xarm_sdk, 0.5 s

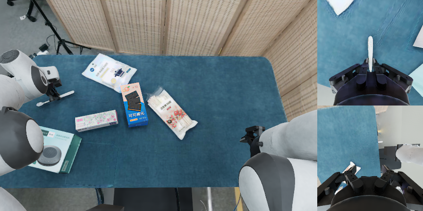R 333 -248 319, 0 2 -100, -100 1 0, 85. L 579 558 34, 1 0 -100, -86 -52 -1, 13. Camera 239 15 876, 38 2 -92, 11 -99 2
right.set_servo_cartesian([332.9, -247.9, 319.1, 179.9, 1.1, -90.8])
right.set_gripper_position(849)
left.set_servo_cartesian([578.7, 558.2, 34.3, -179.4, -0.3, -58.8])
left.set_gripper_position(127)

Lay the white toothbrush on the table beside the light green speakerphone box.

left.set_servo_cartesian([572.3, 555.9, 61.1, -180.2, 0.1, -58.7])
left.set_gripper_position(2)
